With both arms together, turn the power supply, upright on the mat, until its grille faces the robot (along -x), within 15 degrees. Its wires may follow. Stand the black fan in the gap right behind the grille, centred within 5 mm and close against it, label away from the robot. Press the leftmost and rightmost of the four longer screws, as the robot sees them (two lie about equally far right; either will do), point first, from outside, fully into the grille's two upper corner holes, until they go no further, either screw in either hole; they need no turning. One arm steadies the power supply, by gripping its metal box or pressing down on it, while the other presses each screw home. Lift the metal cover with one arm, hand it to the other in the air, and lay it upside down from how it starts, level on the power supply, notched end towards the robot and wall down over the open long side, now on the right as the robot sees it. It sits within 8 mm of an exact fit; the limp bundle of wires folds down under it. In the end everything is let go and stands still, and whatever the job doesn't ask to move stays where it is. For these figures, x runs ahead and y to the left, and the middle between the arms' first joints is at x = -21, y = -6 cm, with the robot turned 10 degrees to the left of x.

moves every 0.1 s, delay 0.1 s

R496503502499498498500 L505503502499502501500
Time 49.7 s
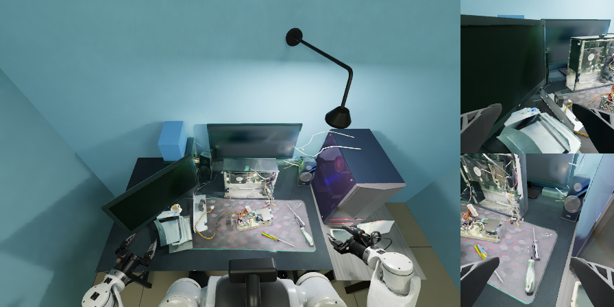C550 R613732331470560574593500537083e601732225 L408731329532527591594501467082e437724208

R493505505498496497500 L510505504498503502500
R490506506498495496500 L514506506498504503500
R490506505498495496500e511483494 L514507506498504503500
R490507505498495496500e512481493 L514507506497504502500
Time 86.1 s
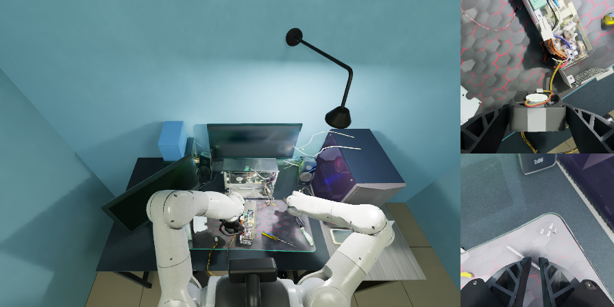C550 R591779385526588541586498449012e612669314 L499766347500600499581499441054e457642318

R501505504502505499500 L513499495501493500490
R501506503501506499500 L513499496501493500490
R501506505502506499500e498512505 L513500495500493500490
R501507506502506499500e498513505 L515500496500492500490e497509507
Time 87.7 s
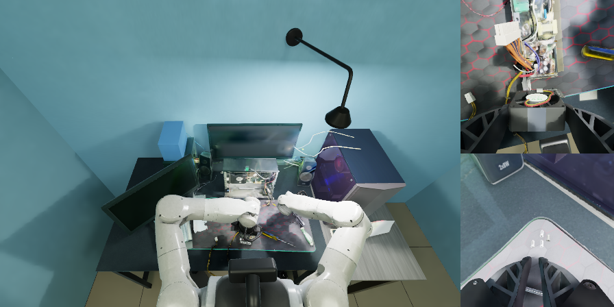C550 R596789390542582538567499426012e605680323 L517767342500600500597500474054e445681332

R499502502 L507502500500498500490e504512502
R499502502501501500500 L506502500e502513502
R499501502501501500500 L506502499499498499490
R498501502501501500500 L505501500500498499490
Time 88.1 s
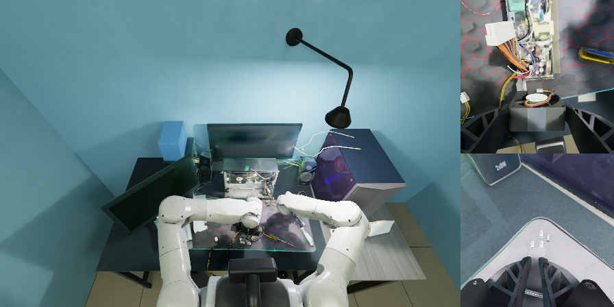C550 R597789390544582537565500424012e604681323 L519768341500600500597500477054e446684333

R498501503 L505501500
R498501502500501500500 L505501500500498500490
R498501502 L504501500e502509501
R498500502 L503501500e501510500
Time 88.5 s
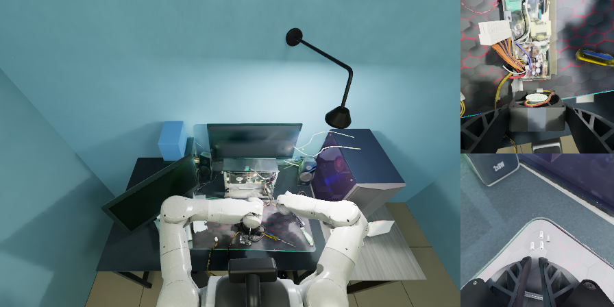C550 R597790391545582537564500423012e604682324 L521769341500600500598500479054e447685333

R498500501501501500500 L504502499
R498501501e501505500 L503501501500498500490
R498501501e501506500 L503500500
R500501501 L503500500
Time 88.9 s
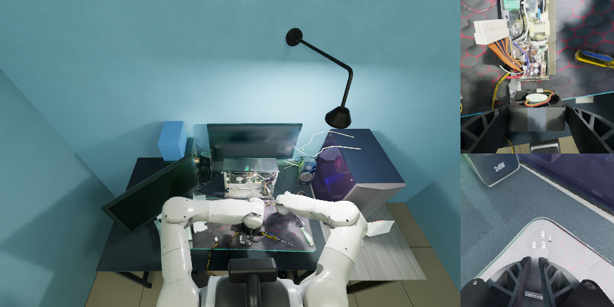C550 R596790391545581537563500423012e604683324 L522769341500600500598500480054e448687333

R500501501500501499500 L504501500
L503501500500499499490
R498501501 L503501500
R499500502501501500500 L503501500500498500490e501508500
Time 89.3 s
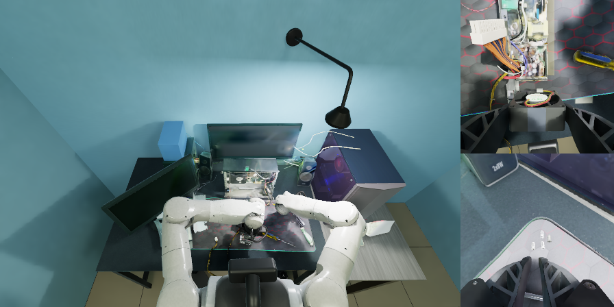C550 R597791391546581537563499422012e603684324 L523770341500600500598500481054e449688333

R500501501 L504501499e502508500
L504501499
L502500501
hold
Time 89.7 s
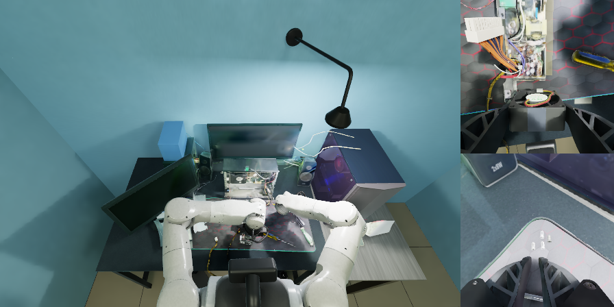C550 R597791391546581537562500422012e603684324 L524770341500600499598500482054e449689333

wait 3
L500505500501500499490
L500511500501500498490
L499515497
L499515497500500498490
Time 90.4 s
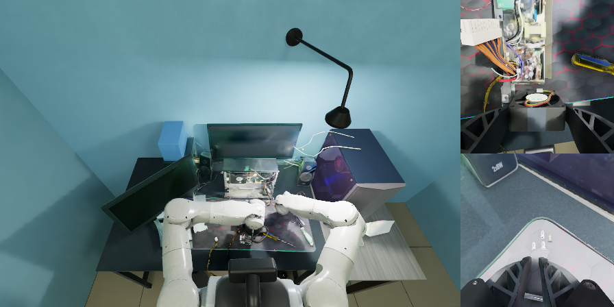C550 R597791391546581537562500422012e603684324 L524774341502600501598498482054e448691333

L499514498
L498512498
L499510498500500499490e496511498
L499509499e497511498
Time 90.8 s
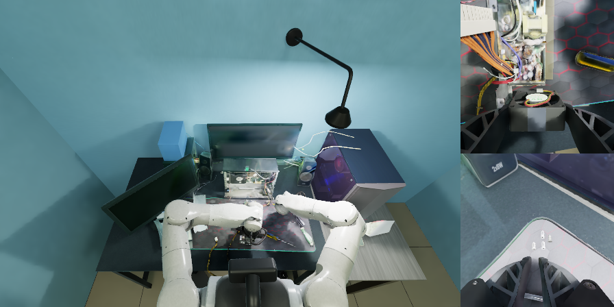C550 R597791391546581537562500422012e603684324 L523778341504600501598497482054e448694333

L500508498
L501507498
L500508498
L500507499
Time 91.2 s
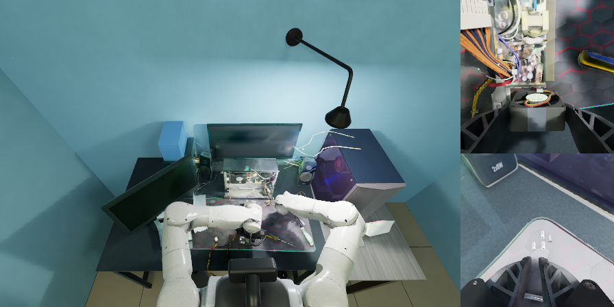C550 R597791391546581537562500422012e603684324 L523781341504600501598496482054e447697332

L500506499
L500506499
L500506499
L500506499
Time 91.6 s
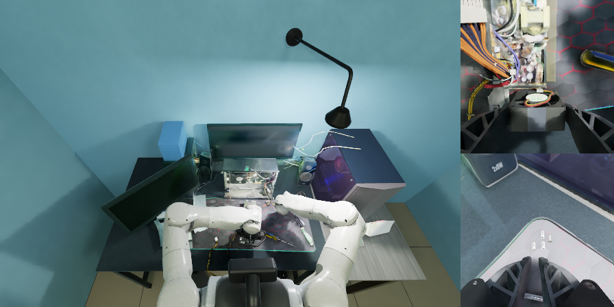C550 R597791391546581537562500422012e603684324 L524783340504600501598496482054e447698332

L500506499
L499506499
L500505499
L500505499
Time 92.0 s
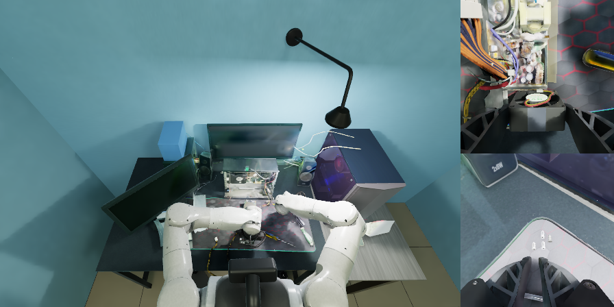C550 R597791391546581537562500422012e603684324 L523785340504600501598496482054e448699332

L500505499
L499506499
L500506499
L500504499
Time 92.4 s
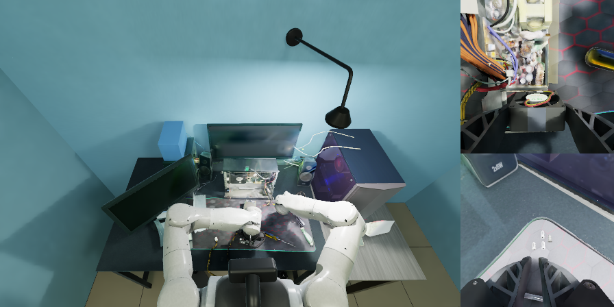C550 R597791391546581537562500422012e603684324 L523787340504600501598496482054e448699332

hold
hold
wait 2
L500500500500500500514
L500500500500500500509
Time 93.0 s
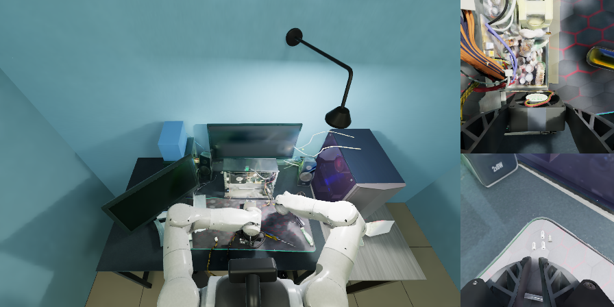C550 R597791391546581537562500422012e603684324 L523787340504600501598496483059e448700332

L500500500500500500508
hold
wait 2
L500491500502501503500
L500482500504502505500
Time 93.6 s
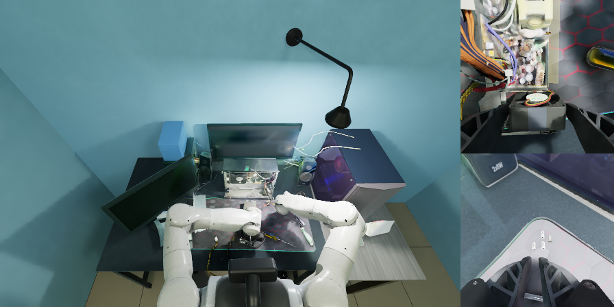C550 R597791391546581537562500422012e603684324 L523787340502600502598498483063e449699332

L501485500503502504519
L501494500502501503519
L500499500502501503511
L499500501502502504500
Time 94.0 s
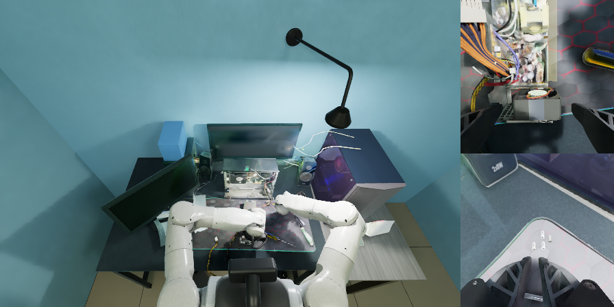C550 R597791391546581537562500422012e603684324 L524783340497600506598504480082e453696333

L499501501505503507500
L500501502507503510500
L500502501508505513500e536486504
L499502503509505515500e541484503
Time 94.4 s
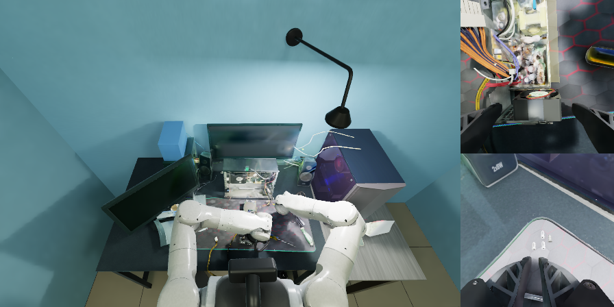C550 R597791391546581537562500422012e603684324 L524784340485598515595518476082e462695334

L498502504510505515500
L498503503509505514500
L498502502507504511500
L498502502505502508500e526489496
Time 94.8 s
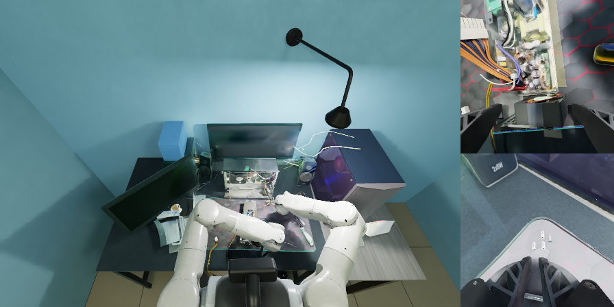C550 R597791391546581537562500422012e603684324 L523785341469590529588539473082e475691333

L496501502503501504500e516485498
L495499504
L494499501
L495500500
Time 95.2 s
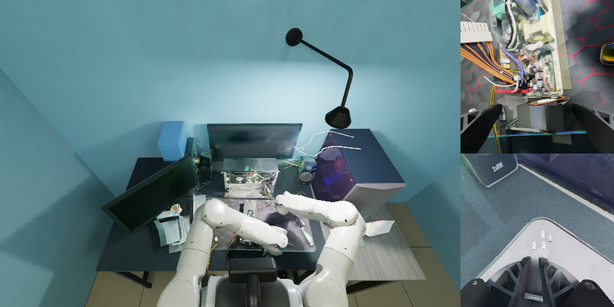C550 R597791391546581537562500422012e603684324 L522785342466588532586543474082e479688333

L495500501500500501500
L495500500e502493500
L494499500e501492500
L495499501
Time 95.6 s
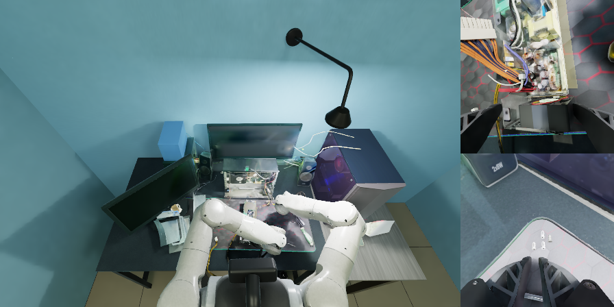C550 R597791391546581537562500422012e603684324 L520785342465588532586544474082e479687333

L494500500
L494500500
L495500500501501501500
L495500500
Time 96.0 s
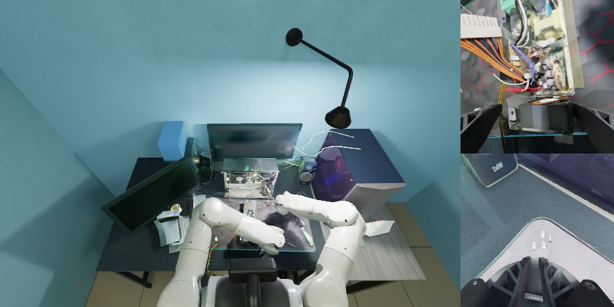C550 R597791391546581537562500422012e603684324 L518785342465588532586544474082e478686333

L497500500
hold
hold
hold
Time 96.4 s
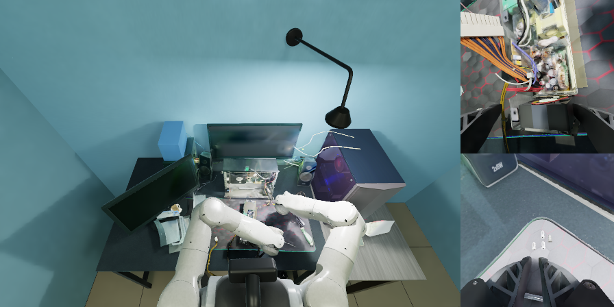C550 R597791391546581537562500422012e603684324 L518785342465588533586544474082e477685333

R501500501498501502500 L504495500499499497500
R502501502497501503500 L508491500499498493500
R504500503498500503500 L511490499499498492500
R504501502497500504500 L511490498499497489500
R504501501497500504500 L511489499499496486500
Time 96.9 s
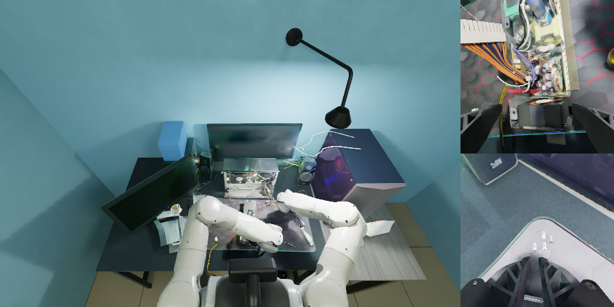C550 R597792392542584533562500422012e604684324 L521782342474592530591534477082e473684334

R503499503498500503500 L508490500500497489500
R503500502497500503500 L509491500499498490500
R504500503497500504500 L511490502499497487500
R504500502498501503500 L507492503500498491500
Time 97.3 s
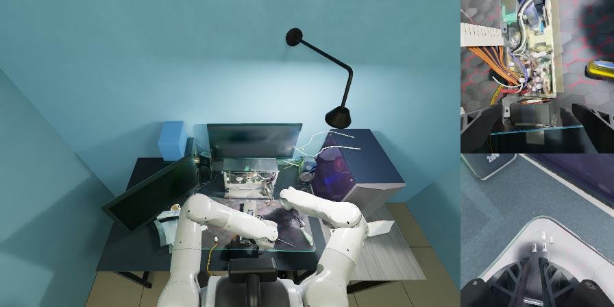C550 R598792392538588530562500422012e605684323 L524778343489595528597517481082e465682334

R504500501498501503500 L506494504500499494500
R502501501497500503500 L508494508500499493500
R504501501 L506494510500498493500e486507500
R502501501499500502500e505505497 L504497510500499496500e490509500
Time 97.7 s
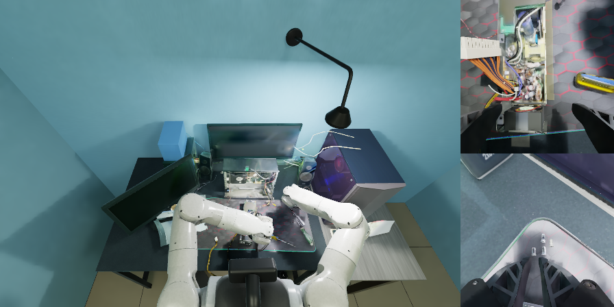C550 R599792393535590527562500421012e606685322 L527776347497596528598508483082e460682334

R501501500e505505497 L503500510
R503501500499500501500 L504499514501500499500
R502501500498500501500 L504499515502500498500
R502500500 L504499514
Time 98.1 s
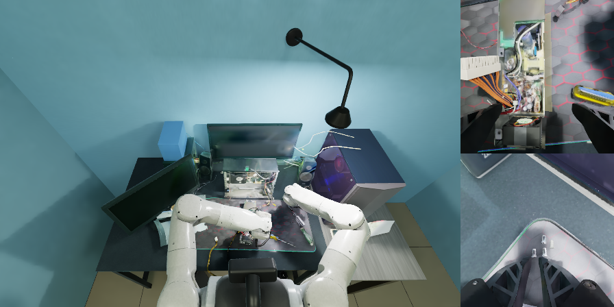C550 R599792393533591526562500422012e607686322 L528776351499596529598507483082e458684334

R501500500499500501500 L503500515501500498500
R501501500 L503500514e496509500
R502501500499500501500 L502500513e496509500
L503500513500500498500
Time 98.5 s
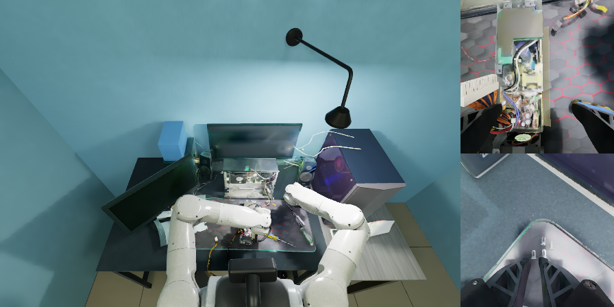C550 R600792393532591525562500422012e607686321 L529776357500595530598505483082e458685334

R501500500499500502500 L503499515
R501500500 L503500515501499498500
R502500501499500501500 L504499515
R501501501498500502500 L504500514501500498500
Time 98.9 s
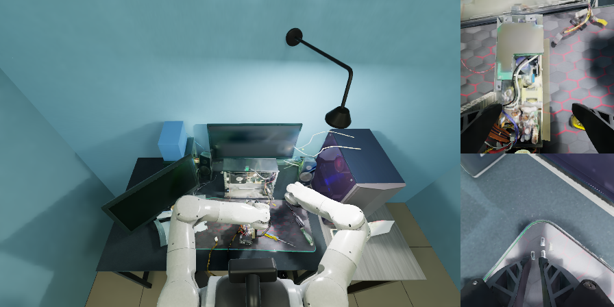C550 R600792393530592524562500422012e607686321 L530776363502595531599503483082e457686334

L504499515
L502500510
R499501500 L501500510501500499500e497507500
L500501512e496509500
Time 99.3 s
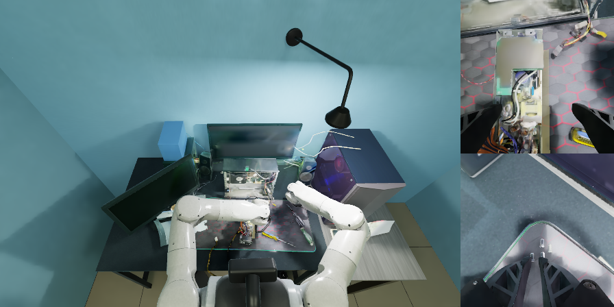C550 R600793394529593523562500422012e607686321 L531776368504594533598502483082e458687335

R500502500 L498502514
L499501515500500498500
R500502500 L500501515
R500502500499500501500 L498501515501499499500
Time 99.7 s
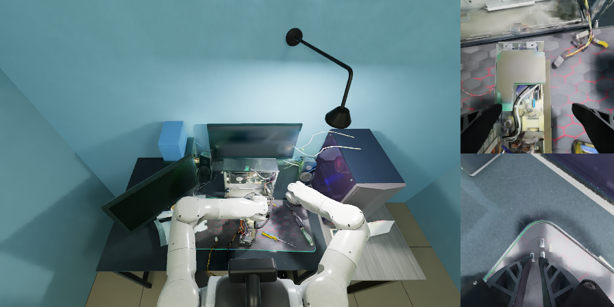C550 R600793394529593523562500422012e607686321 L530776374505594533598500482082e457689334

R500502500 L499501514
R501502501 L498503512
R500502500 L495504512
R500502500 L494505511
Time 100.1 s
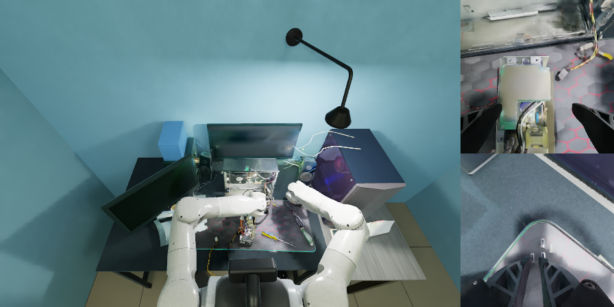C550 R601794394528593522562500422012e607687322 L530777379506594534599500483082e457690334

L494504511
R500502500 L495504510
L495504509e497507499
R500502500499500501500 L496504507e497507499
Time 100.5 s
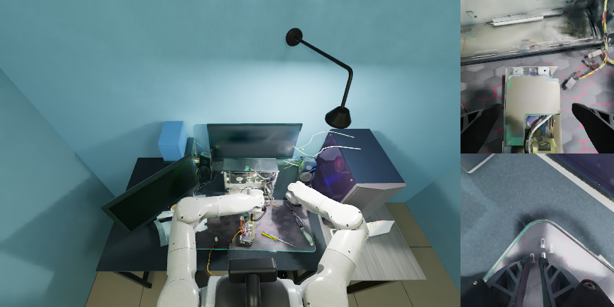C550 R601794394528593522562500422012e607687322 L528779383505594534599500483082e457691334

L499504505
L501504505
R500501500 L501505503
L500506503
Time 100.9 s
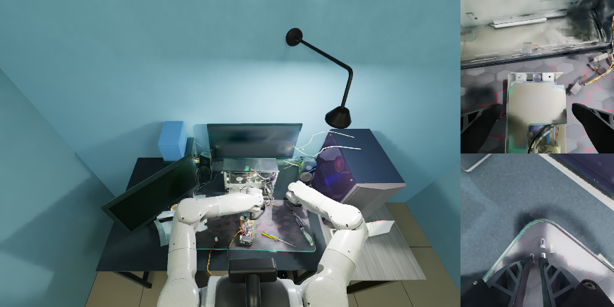C550 R601795394528594522562500422012e606687322 L527780385506594534599500483082e458693334

R500501500 L500506502
R500501500 L501505502
L500504502
R500501500 L500504502
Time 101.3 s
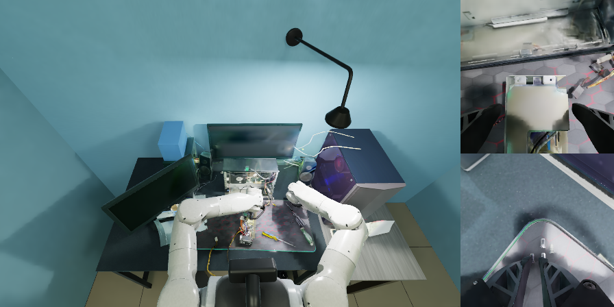C550 R601795394528594522562500422012e606688322 L527782386506594534599500483082e458694334

L500504501
L501503501
R500501500 L500503501
L500503501
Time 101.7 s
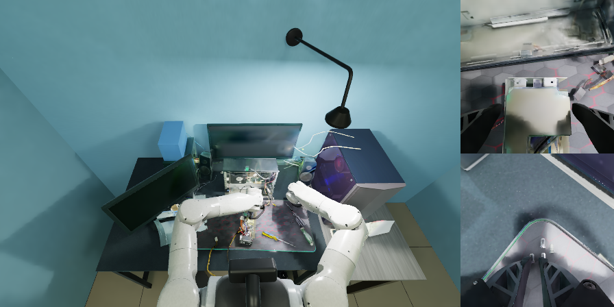C550 R601795394528594522562500422012e606688322 L527783387506594534599500483082e459694334

L500503501
L501503501
L500503501
R500501500 L500503500
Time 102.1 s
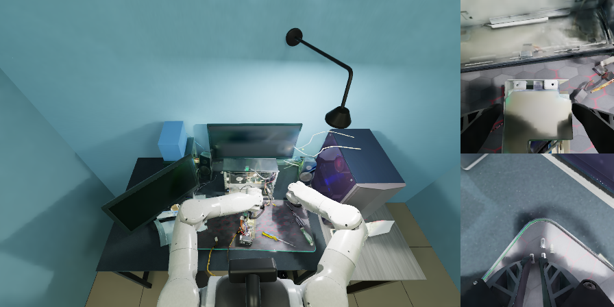C550 R601795394528594522562500422012e606688322 L527784388506594534599500483082e460695334

L500503500
L501503501
L501503501
R501501500 L500503501
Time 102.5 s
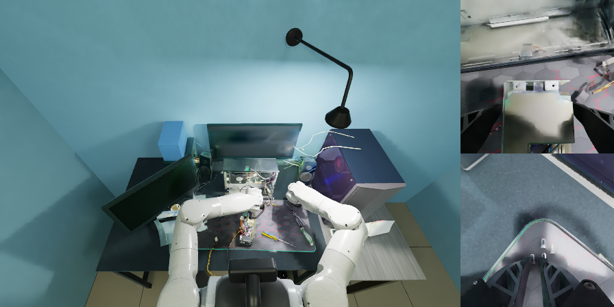C550 R601795394528594522562500422011e606688322 L527785388506594534599500484082e460695334

L500503500
hold
hold
hold
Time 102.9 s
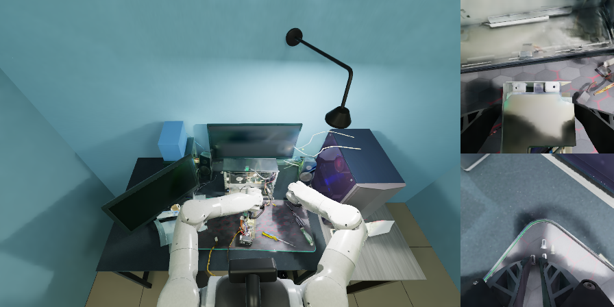C550 R601795394527594522562500422011e606688322 L527785388505594534599500483082e460696334

hold
R500501499499500501489
R500501499499500501489
R501501499
R501501499
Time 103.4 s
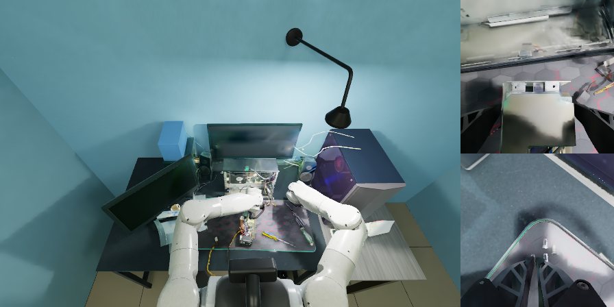C550 R600795394527594522562500422005e606688322 L527786388506594534599500483082e460696334

R501501499
R500493497
R499485496500499500497
R489478490500495501497
R480474483499492501497
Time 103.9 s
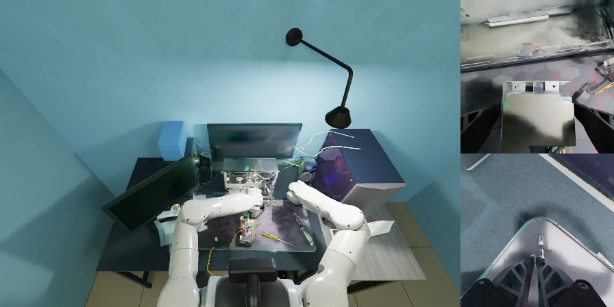C550 R599791392526594521564500423005e609685320 L527786388506594534599500483082e460696334

R471471475499490502497
R468468472499489502497
R467467470499488502497
R467467472499488502497
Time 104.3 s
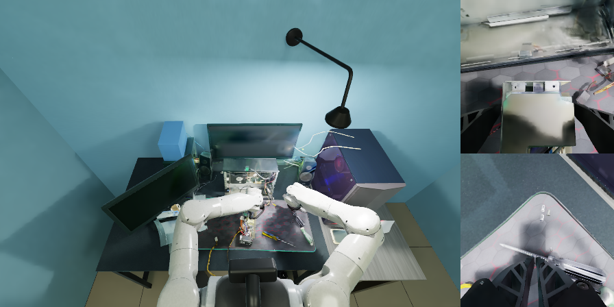C550 R587780380521595522575499434005e614678314 L527786388506594534599500483082e460696334

R480479484499493502497e510496489
R493492496500497501497e506502495
hold
hold
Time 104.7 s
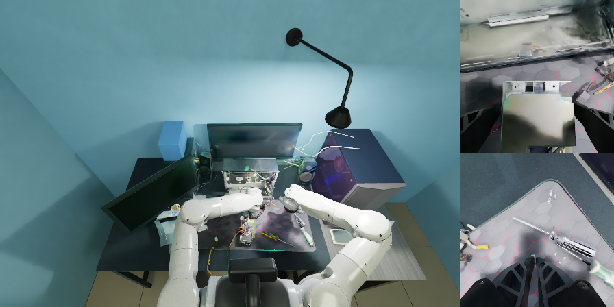C550 R582775376518596523579500439005e617676311 L527786388506594534599500483082e460696334

hold
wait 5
R495499497500499500497 L500500500500500500460
R491500492500498500497 L500500500500500500460
R490501490500497500497 L500500500500500500460
